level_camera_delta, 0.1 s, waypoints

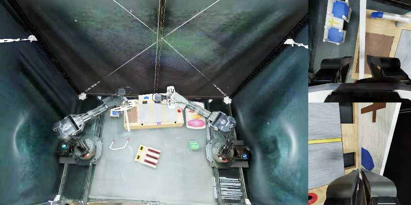R 150 1111 563, -2 91 42, -6 -42 91, 0. L -175 1098 448, -4 99 11, 97 1 23, 28. Camera 1249, 2 90 43, 100 -3 0

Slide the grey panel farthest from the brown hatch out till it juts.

R496503499501499500500 L502495499500501499501
